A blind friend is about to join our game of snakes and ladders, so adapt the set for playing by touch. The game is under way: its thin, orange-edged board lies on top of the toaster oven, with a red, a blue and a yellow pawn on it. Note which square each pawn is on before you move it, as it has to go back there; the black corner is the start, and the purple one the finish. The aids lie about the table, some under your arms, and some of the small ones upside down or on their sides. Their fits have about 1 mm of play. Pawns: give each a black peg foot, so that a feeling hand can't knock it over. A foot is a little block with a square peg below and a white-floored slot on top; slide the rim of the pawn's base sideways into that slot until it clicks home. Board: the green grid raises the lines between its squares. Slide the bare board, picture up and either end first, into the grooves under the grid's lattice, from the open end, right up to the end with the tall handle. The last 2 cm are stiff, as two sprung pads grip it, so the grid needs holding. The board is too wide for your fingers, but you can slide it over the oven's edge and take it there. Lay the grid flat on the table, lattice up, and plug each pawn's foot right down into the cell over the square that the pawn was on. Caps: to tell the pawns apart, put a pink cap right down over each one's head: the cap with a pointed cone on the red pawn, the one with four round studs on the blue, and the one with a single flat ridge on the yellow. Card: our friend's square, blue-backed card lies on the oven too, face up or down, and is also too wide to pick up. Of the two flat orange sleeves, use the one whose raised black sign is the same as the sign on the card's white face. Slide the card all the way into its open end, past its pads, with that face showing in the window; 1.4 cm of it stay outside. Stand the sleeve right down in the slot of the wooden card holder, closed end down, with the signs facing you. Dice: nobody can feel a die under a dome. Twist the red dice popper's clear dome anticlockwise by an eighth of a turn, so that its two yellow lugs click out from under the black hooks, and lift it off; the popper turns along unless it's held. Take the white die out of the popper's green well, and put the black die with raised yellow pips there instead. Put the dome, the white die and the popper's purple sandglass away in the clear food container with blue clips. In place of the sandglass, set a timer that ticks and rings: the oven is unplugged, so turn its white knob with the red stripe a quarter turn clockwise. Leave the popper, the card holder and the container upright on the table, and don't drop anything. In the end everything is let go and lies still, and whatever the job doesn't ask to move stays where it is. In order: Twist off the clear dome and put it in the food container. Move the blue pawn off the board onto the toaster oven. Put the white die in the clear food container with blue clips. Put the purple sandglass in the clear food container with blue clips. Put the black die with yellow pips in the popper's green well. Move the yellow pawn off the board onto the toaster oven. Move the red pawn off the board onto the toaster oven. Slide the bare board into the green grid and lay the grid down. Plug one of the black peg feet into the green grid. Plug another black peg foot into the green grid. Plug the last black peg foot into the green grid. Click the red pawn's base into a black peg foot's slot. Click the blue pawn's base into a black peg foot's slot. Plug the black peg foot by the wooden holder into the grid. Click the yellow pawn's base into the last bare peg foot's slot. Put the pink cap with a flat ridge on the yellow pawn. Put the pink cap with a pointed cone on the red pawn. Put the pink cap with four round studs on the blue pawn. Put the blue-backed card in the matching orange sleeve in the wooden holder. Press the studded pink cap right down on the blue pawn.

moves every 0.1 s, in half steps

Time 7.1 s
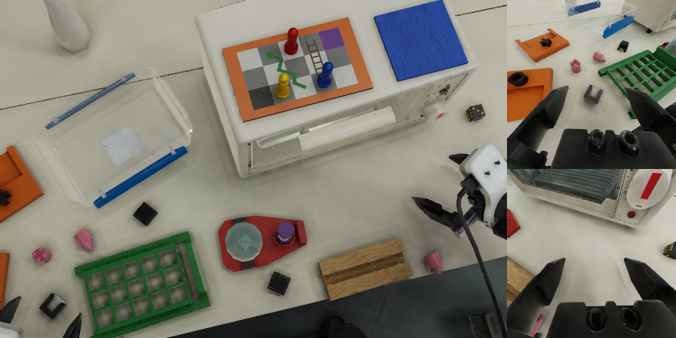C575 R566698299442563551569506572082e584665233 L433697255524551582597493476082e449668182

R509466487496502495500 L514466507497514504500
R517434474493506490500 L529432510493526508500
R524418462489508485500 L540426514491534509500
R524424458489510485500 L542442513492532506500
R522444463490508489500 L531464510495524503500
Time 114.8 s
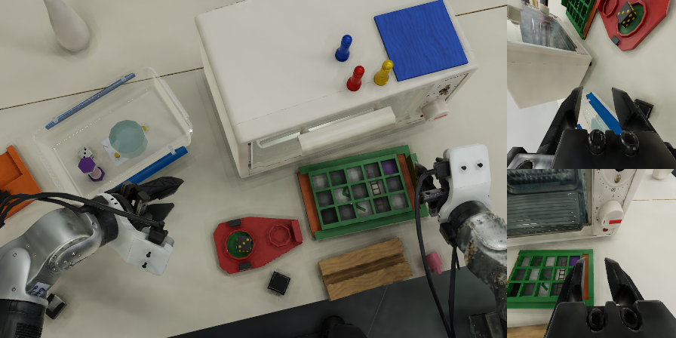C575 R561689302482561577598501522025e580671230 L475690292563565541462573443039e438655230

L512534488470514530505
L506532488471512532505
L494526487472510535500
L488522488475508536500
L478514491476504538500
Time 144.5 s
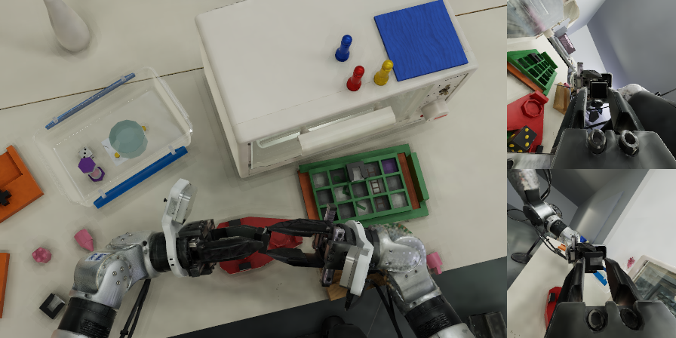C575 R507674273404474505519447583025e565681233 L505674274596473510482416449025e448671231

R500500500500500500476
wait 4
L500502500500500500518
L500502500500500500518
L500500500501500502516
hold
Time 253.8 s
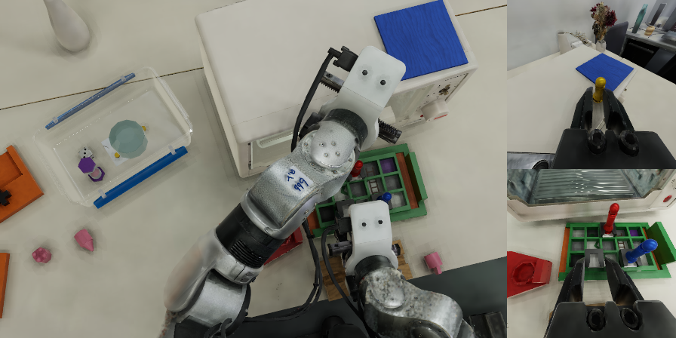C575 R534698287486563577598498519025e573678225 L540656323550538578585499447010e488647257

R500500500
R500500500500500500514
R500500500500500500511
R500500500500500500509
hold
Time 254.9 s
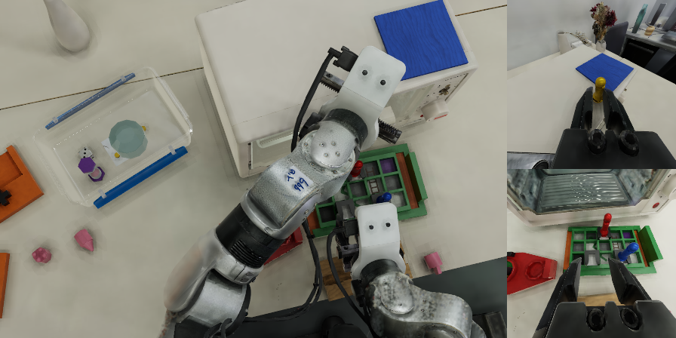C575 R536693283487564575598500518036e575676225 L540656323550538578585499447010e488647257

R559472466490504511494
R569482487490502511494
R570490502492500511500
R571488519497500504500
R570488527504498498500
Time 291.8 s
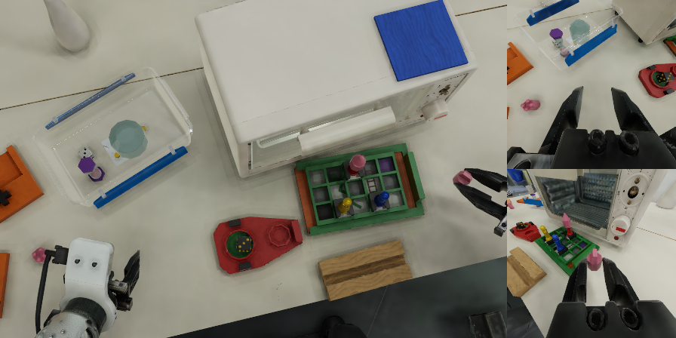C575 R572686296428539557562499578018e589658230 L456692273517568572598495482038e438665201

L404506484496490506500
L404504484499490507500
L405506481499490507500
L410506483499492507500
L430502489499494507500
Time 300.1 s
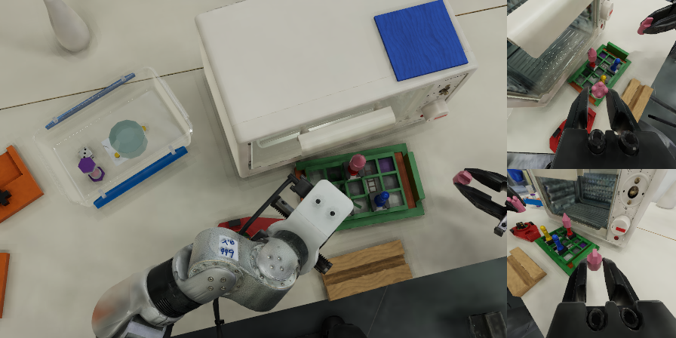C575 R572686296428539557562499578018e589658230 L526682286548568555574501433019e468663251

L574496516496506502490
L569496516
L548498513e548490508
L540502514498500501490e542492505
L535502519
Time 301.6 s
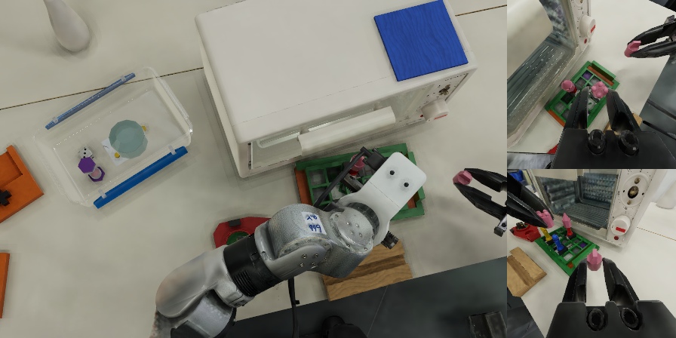C575 R572686296428539557562499578018e589658230 L545684292549571551573499432019e485657255

L509494500
L508494498
L508494498
L504496500
hold
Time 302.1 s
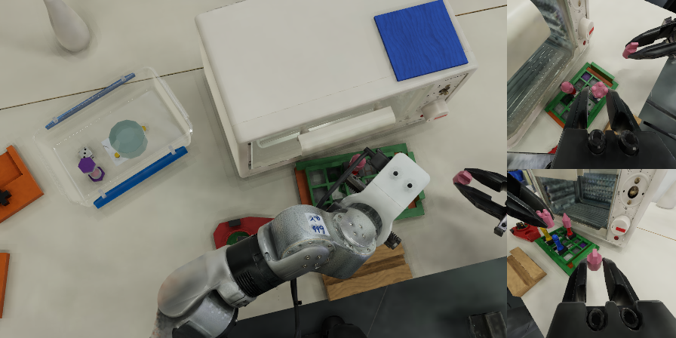C575 R572686296428539557562499578018e589658230 L546684292549570552573500431019e485656255

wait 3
L500502500
L500506500
L503508501
L501512502
L500514500497500499490
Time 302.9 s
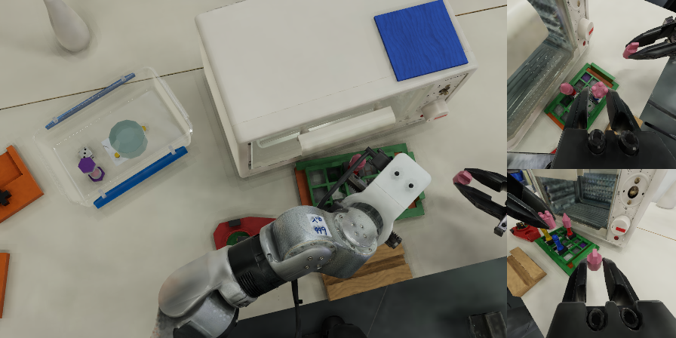C575 R572686296428539557562499578018e589658230 L547684293549570552573500431019e486656255

L500514500
L498514501
L496514502
L497514499
L497514499
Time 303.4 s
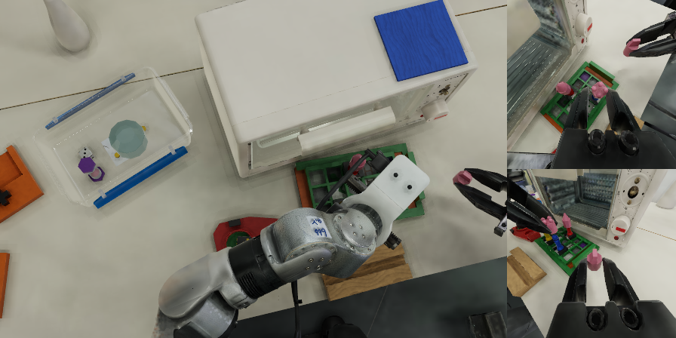C575 R572686296428539557562499578018e589658230 L547686293550570552572499431019e486657254

L498516501
L498514501
L496518502
L497520499
L497518499
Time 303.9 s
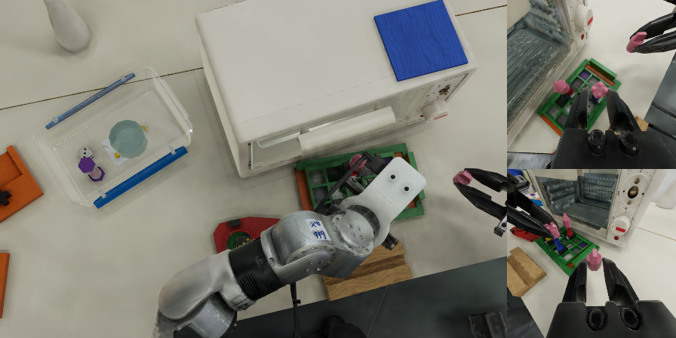C575 R572686296428539557562499578018e589658230 L547689293550570552572499431019e485659254

L497518499
L498518501
L498518501
L498516501
L497516499
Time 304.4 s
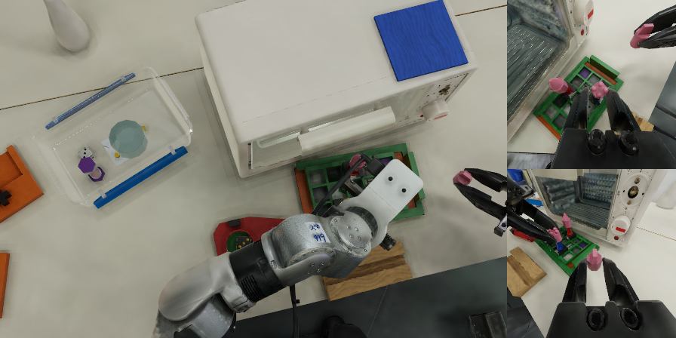C575 R572686296428539557562499578018e589658230 L547692293550570552573500431019e485660253

L497512499
L496508497
L496510497
L496510497
L496510497
L496510497
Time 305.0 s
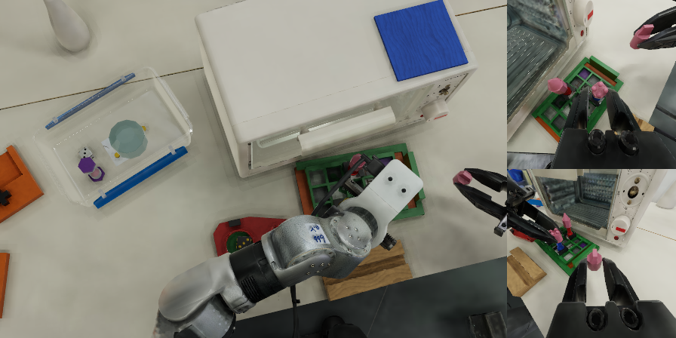C575 R572686296428539557562499578018e589658230 L547692293550569552573499431019e485660253

L496510497
L500500500500500500490
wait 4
L500500500
L500500500500500500515
L500500500500500500515
L500498500500500500513
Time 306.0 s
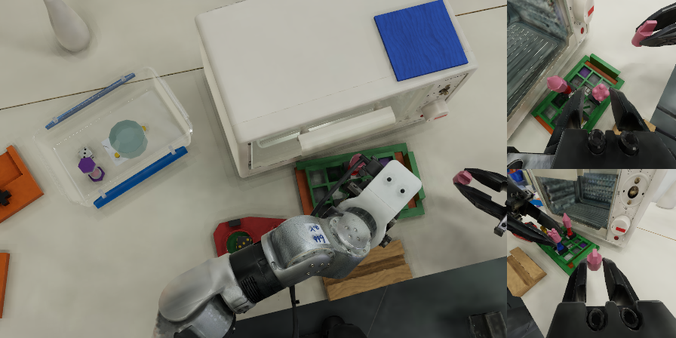C575 R572686296428539557562499578018e589658230 L547693293550570552573499431032e485660253

L503494501
L503494501
L503494501
L503494501
L503494501
L503496501
R469480504502504495490 L493474490
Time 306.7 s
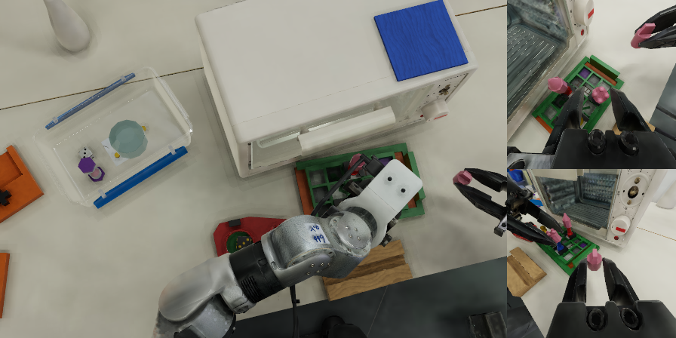C575 R572686296429540558563499578018e589657230 L547692293550569553573500432033e484660253

R437460508504506489490 L484454481
R411452509509508491490 L465450468500504496500
R407456513513512494490 L448460465503506492500
R423470510510514498490 L449472467503506492500
R430478502506514499490 L444482471506510490500
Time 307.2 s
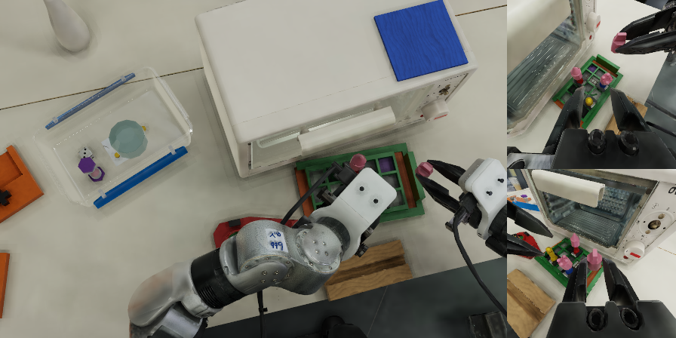C575 R556680298437542565569491572018e591653226 L538683289553565554572499431033e475663252

R434486496504516500490 L438494476507510488500
R430488489504516500490 L422502479509510487500
R450494488500510500490 L455498484509510491500
R452500478497512504490 L454494486511510490500
R451502470495516504490 L445496486510510489500
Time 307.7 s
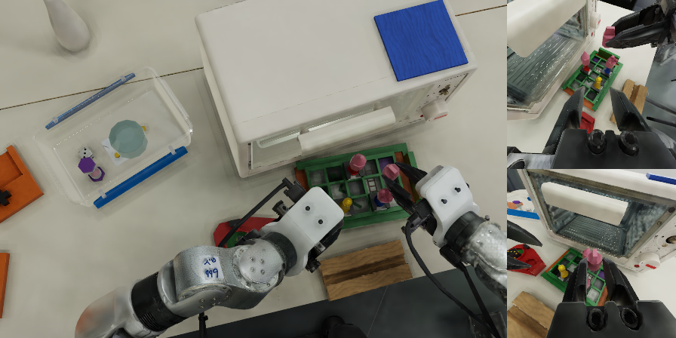C575 R544678295445541573576489564018e591653225 L524684285561558553567498426033e460666246

R441502464496518506490 L424500489513508490500
R455504470495512504490 L452494492511508490500
R469510477496510506490 L463492493509508491500
R481516483496510506490 L465496492507506492500
R482516484497508508490 L459502493506504495500
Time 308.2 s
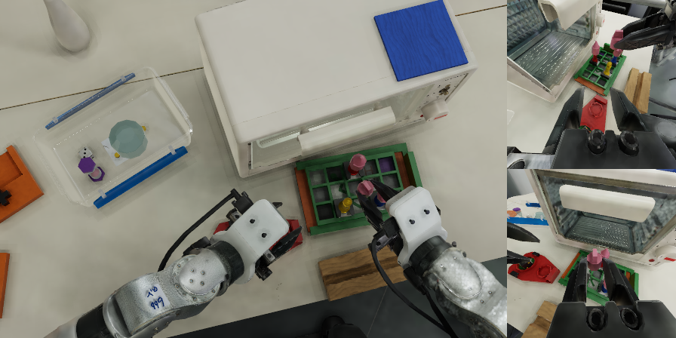C575 R537679290451541577582494556018e589657224 L512684282567552553563498422033e447665236

R482512486498506505490 L469500495506504493500
R486510489498504505490 L473498499505502496500
R487508491 L478500499503502496500
R489508492499504503490 L479502499
R489506492 L479504497503500496500
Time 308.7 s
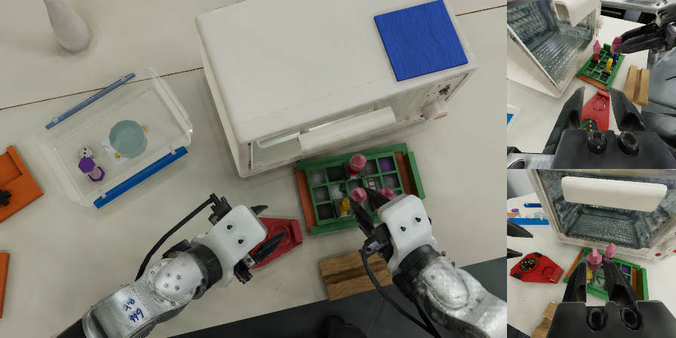C575 R535682289453541578585497553018e588660224 L508684281570548552560498420033e442664230

R487504491500504504490 L477504498
R488506493 L479502499504502498500
R490504494 L485502501
R493502494 L490504502
R494500496 L491506504
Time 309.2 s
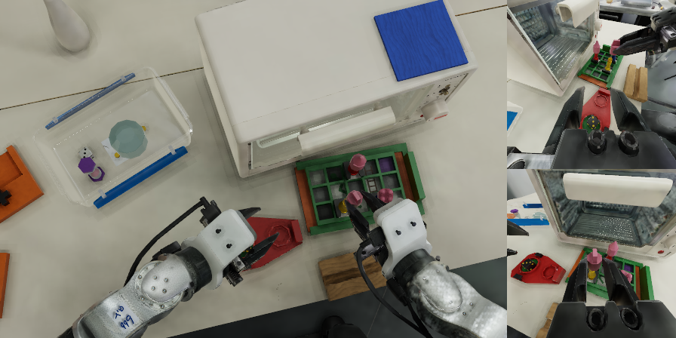C575 R534682288454541579586498552018e587661223 L506683281572546552559499419033e441664227

R494498496 L491506504
R494498496 L492506502
R494498496 L492506502e504508494
R496500497 L494506501
L496504502
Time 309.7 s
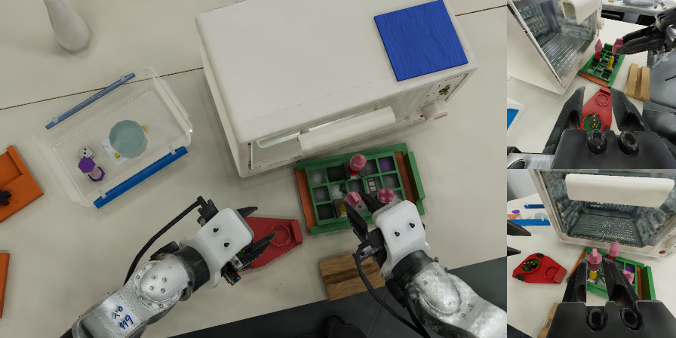C575 R534682288453540579586498552018e587662223 L505684281572546553560499420033e441665227

hold
hold
hold
R501502502
R500504504
R501506506
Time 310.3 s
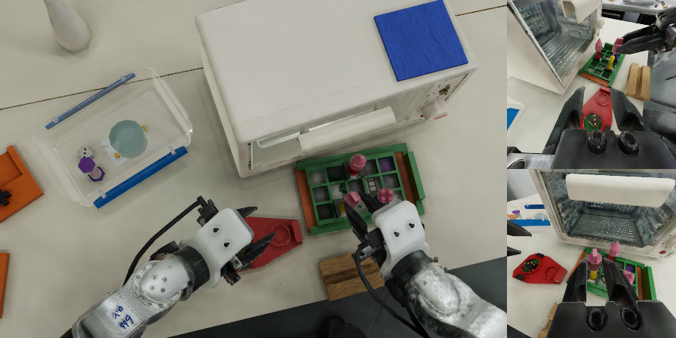C575 R533683288453540579586498552018e587662223 L505684281571546552560499420033e441665227

R503508505
R502510504
R501508502
R501508502
R501506502
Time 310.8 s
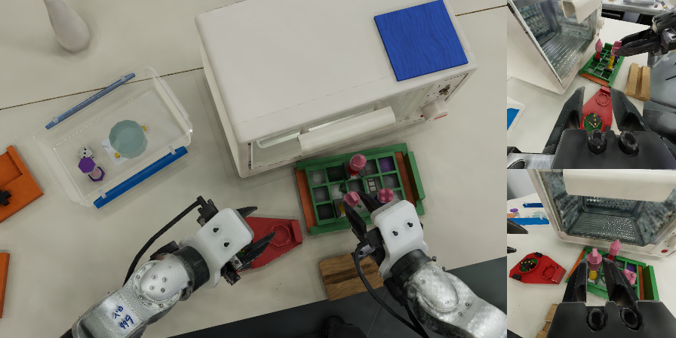C575 R534684288453540579586498552018e587663223 L505684281571546552560499420033e441665227

R501508502
R501508502
R501508502
R501506502e503494505
R501510502e503496505
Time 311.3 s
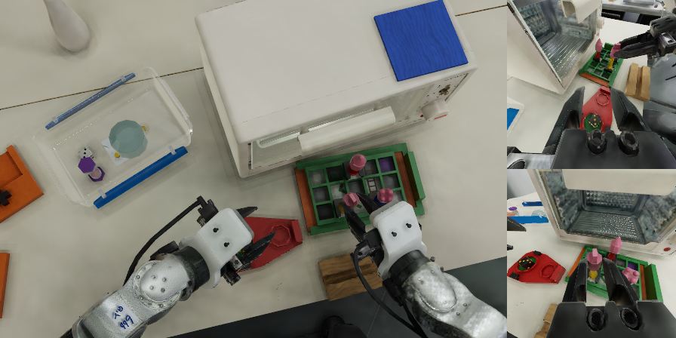C575 R533686288453540578585499552018e586663223 L505684281571546552560499420033e441665227

R501514502
R502514504
R501516502
R501516502
R501514502
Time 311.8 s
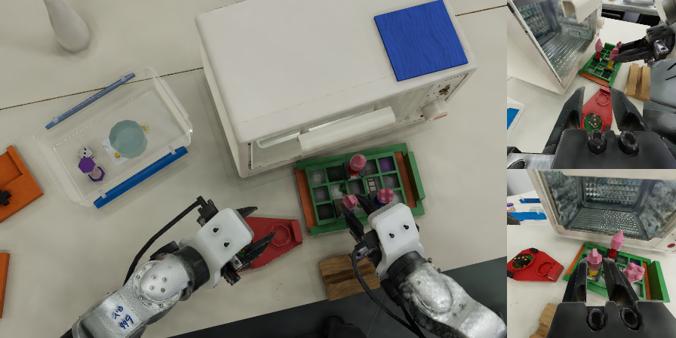C575 R534689288453540579586499551018e586664223 L505684281571546552560499420033e441665227

R501512502
R501512502
R500510500
R502510499
R504510498
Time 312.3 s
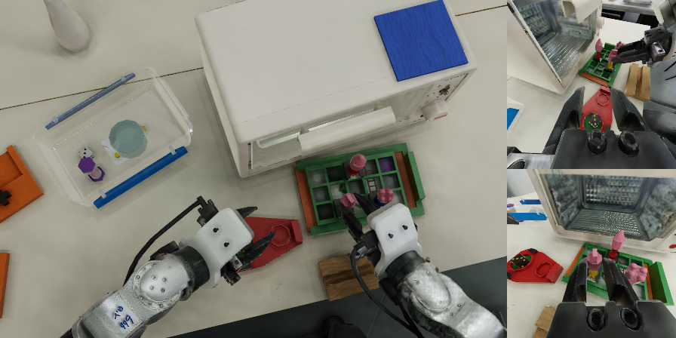C575 R533689289453538579586499552018e585665222 L505684281571546552560499420033e441665227

R504510498
R504510498
R504510498
R504510498
R504510498
R500500500500500500490
R500500500
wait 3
R502500499
R502500499499500498516
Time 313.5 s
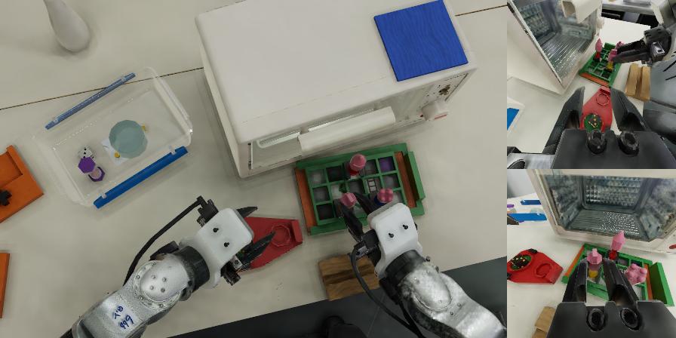C575 R533689289453538579585499552019e585665222 L505684281571546552560499420033e441665227

R500500500499500498516
R500498500500500500514
R495486504504500505500
R495486504
R497492504
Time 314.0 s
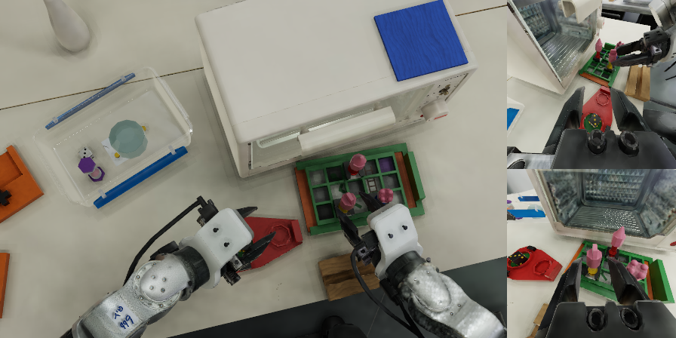C575 R534690289453540579586498552034e586664222 L505684281571546552560499420033e441665227

R496492502
R507476488
R518460472
R526426466510502502500
R524398471519504507500
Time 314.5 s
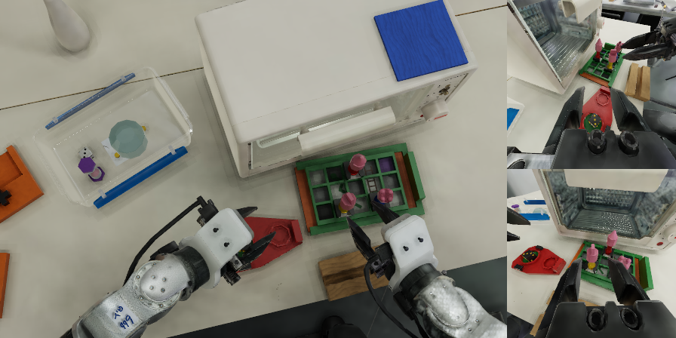C575 R537683283454539580586498551034e589658218 L505684281571546552560499420033e441665227

R523384502534508511500
R526384532542512513500
R531396565537518513500
R536408580527522511500
R535422598511524508507
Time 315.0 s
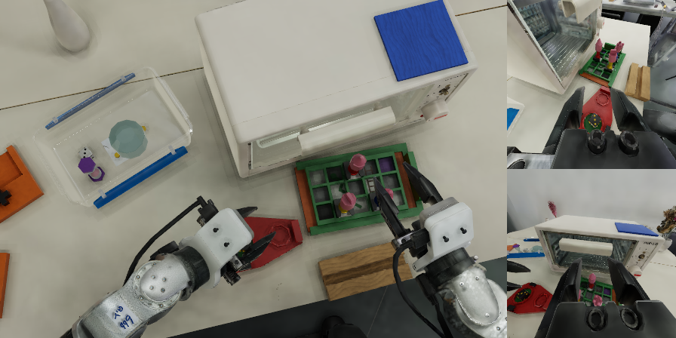C575 R542660293459513590591493542035e590654220 L505684281571546552560499420033e441665227

R538438604494524507507
R533456597482520504506
R533472588475520503500
R529480581472518502500
R525496552478514501500
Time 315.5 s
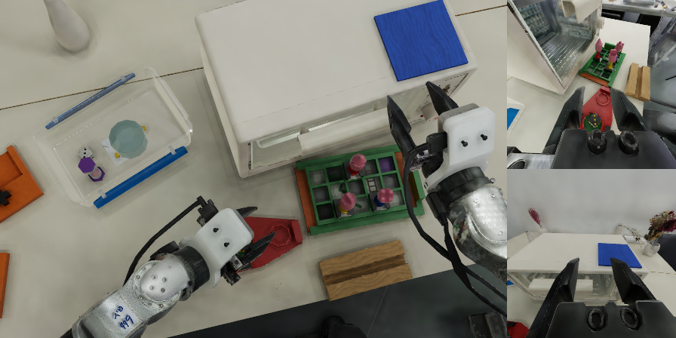C575 R544647312468519593594498533042e589645239 L505684281571546552560499420033e441665227

R525502552473512499500
R524496564467512496500
R523488567469512495500
R529518566455512490500
R529528566449512486500
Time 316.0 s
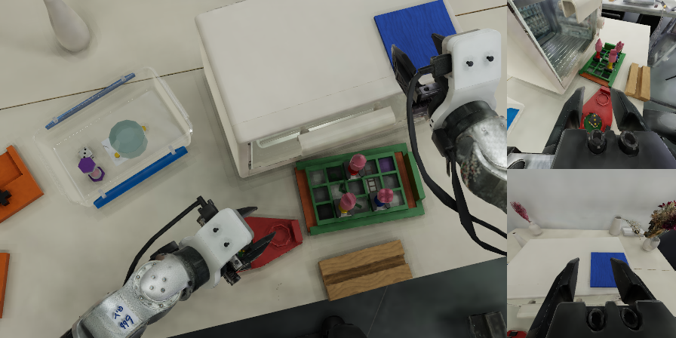C575 R545641325472536589595501530042e583638252 L505684281571546552560499420033e441665227

R525524548461510487500
R535542541459510484500
R532536540462508485500e441470548
R522518538469508490500
R533534524473510489500
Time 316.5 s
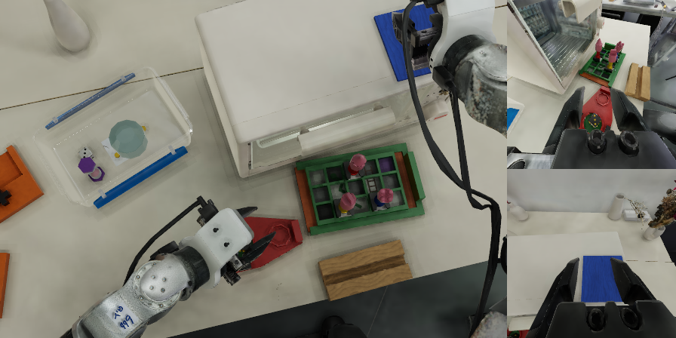C575 R547644335479559578596500527042e570632264 L505684281571546552560499420033e441665227

R532532516481508492500
R520526515486504493500
R515520513488504494500
R512516512491502495500
R510512513492502497500
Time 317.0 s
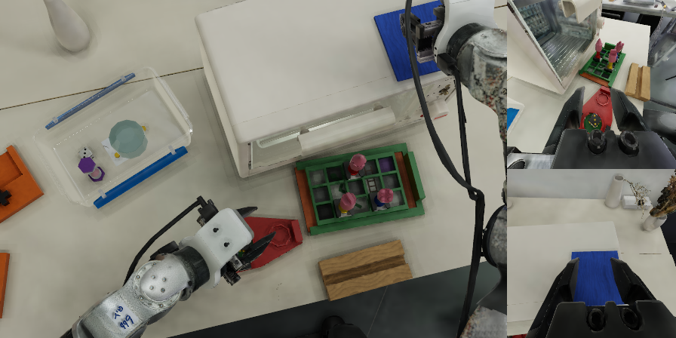C575 R550650337483567572597498525042e565629267 L505684281571546552560499420033e441665227

R512510512494502496500
R512508512493502494500
R511504508496502495500
R509500505
R507498501
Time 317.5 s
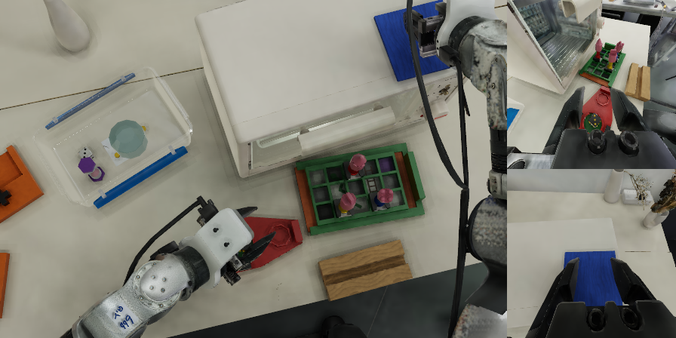C575 R552652339484570570597498524042e561627268 L505684281571546552560499420033e441665227

R501494502
R501494502
R501494502
R500494500
R498494501
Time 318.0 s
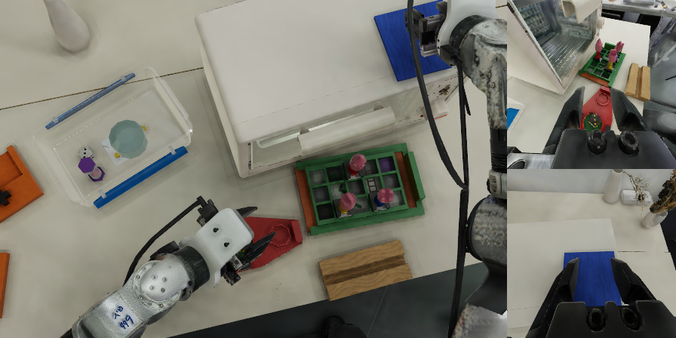C575 R552652339485570570597497524042e560627268 L505684281571546552560499420033e441665227

hold
hold
hold
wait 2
R491510522511500504500
R480518547521500508500
